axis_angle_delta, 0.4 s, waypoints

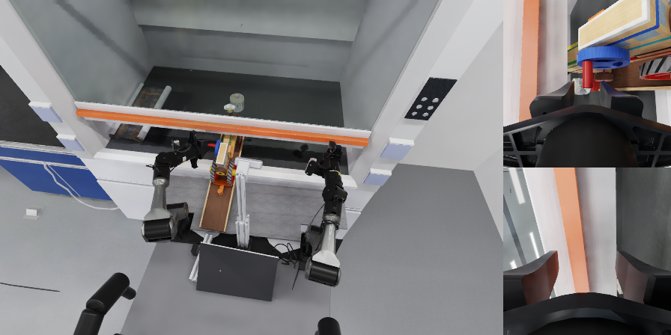R 264 -287 268, 99 6 -14, -14 9 -99, 57. L 250 212 211, 80 -49 -35, -40 0 -92, 33. Camera -461 -101 1108, 57 10 -82, 17 -98 1

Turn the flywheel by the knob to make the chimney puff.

right position: 0.0 0.0 0.0; gripper: 5.6
left position: -0.2 3.3 -0.8; rotation: 0.24 0.49 0.83 7.6; gripper: 3.4
